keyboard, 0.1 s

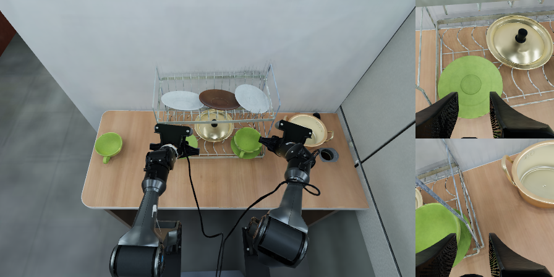R 258 773 439, -1 76 65, 95 22 -24, 35. L -90 770 429, 14 75 64, 99 -6 -14, 34. Camera 936, 1 86 51, 100 -1 0

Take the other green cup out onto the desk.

R> d11 f2 w1 k2 e6 j4 L> d26 f3 s3 k1 e4 j1
